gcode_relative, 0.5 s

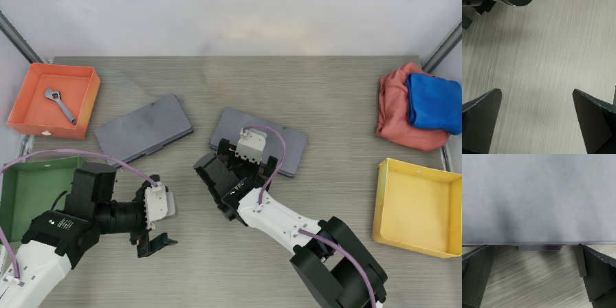R 440 -48 21, 77 -32 -55, -36 -93 3, 92. L 266 125 142, 14 -80 -59, -98 -21 5, 86. Camera 135 -7 863, 37 1 -93, 1 -100 0

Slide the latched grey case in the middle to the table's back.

T1 G91 G1 X13.0 Y-4.1 Z-0.5 A0.3 B-0.1 C-0.8 S92.8
T2 G91 G1 X0.2 Y0.2 Z-0.6 A0.0 B0.1 C-0.1 S86.1
